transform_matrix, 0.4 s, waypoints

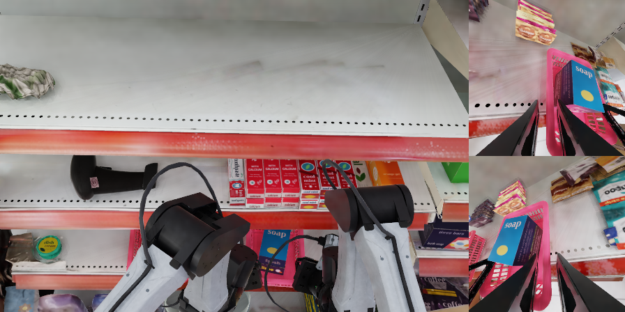R 411 -168 48, 80 21 -57, -5 -91 -40, 29. L 419 -33 48, 78 -26 -57, -3 -92 38, 29. Camera -125 8 956, 69 -2 -72, -1 -100 2
right matrix: 0.604 -0.053 0.795 0.411 -0.350 -0.914 0.205 -0.168 0.716 -0.402 -0.571 0.048; gripper: 0.029
left matrix: 0.622 -0.030 0.782 0.419 0.284 -0.923 -0.261 -0.033 0.730 0.385 -0.565 0.048; gripper: 0.029

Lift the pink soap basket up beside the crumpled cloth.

right matrix: 0.609 -0.056 0.791 0.410 -0.349 -0.914 0.205 -0.167 0.712 -0.401 -0.577 0.046
left matrix: 0.634 -0.041 0.772 0.418 0.282 -0.917 -0.281 -0.035 0.720 0.396 -0.570 0.046
